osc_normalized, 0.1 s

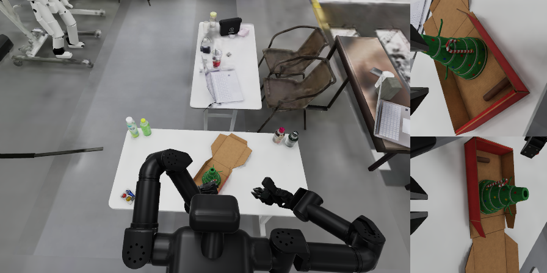R 343 -245 157, 41 58 -71, 82 -58 0, 15. L 364 13 183, 58 7 -81, -33 93 -16, 46. Camera -103 28 1376, 55 1 -84, 3 -100 1

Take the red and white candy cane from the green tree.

[0.000, 0.000, 0.000, 0.000, 0.000, 0.000, 0.70, 0.011, -0.041, -0.022, -0.010, -0.052, 0.004, 0.13]
